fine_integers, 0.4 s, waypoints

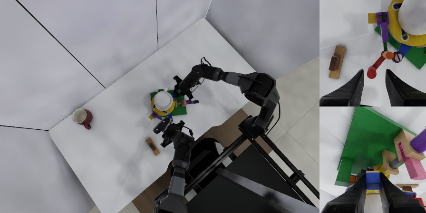R 379 -92 90, 5 51 -86, -100 8 -1, 18. L 255 74 152, 33 3 -94, 17 -99 3, 33. Camera 240 140 1022, 15 -12 -98, -63 -78 0
37929,-9183,8958,-18376,19752,4913,1798,25540,7429,15233,30816,2685,5338,3270

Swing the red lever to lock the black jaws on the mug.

37911,-9194,8964,-18379,19751,4918,376,24422,7551,14156,30985,2942,5869,3330
